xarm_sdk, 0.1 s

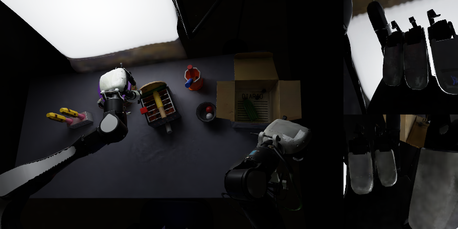R 343 -417 222, 13 13 -98, -71 70 0, 45, tips 39 106 69, 43 37 75, 22 73 5, 37 71 -9, 48 71 -25. L 578 28 176, 41 -66 -63, 89 45 11, 20, tips 44 -94 69, 44 -47 72, 22 -72 11, 34 -72 -3, 47 -70 -18. Camera 312 -245 867, 22 19 -96, 0 -98 -20
right.set_servo_cartesian([343.2, -417.3, 222.3, 179.7, 10.6, -134.5])
right.set_gripper_position(409)
right.move_thumb(39.0, 106.5, 69.3)
right.move_index(42.8, 37.4, 74.6)
right.move_middle(22.1, 73.4, 4.7)
right.move_ring(36.8, 71.3, -9.0)
right.move_little(48.2, 70.6, -25.4)
left.set_servo_cartesian([577.9, 28.0, 176.1, 170.4, 50.3, 109.2])
left.set_gripper_position(187)
left.move_thumb(44.3, -94.0, 69.2)
left.move_index(44.2, -46.8, 71.5)
left.move_middle(22.0, -72.3, 10.9)
left.move_ring(34.4, -71.7, -3.3)
left.move_little(47.1, -70.2, -18.1)

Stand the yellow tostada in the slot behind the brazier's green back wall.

right.set_servo_cartesian([343.3, -417.2, 222.5, 179.7, 10.6, -134.5])
right.set_gripper_position(459)
right.move_thumb(39.1, 105.8, 69.2)
right.move_index(42.8, 37.6, 74.5)
right.move_ring(36.7, 71.3, -9.1)
left.set_servo_cartesian([558.0, 50.3, 191.2, 170.6, 50.1, 110.0])
left.set_gripper_position(238)
left.move_thumb(44.3, -93.6, 69.1)
left.move_index(44.2, -47.3, 71.3)
left.move_little(47.0, -70.2, -18.1)
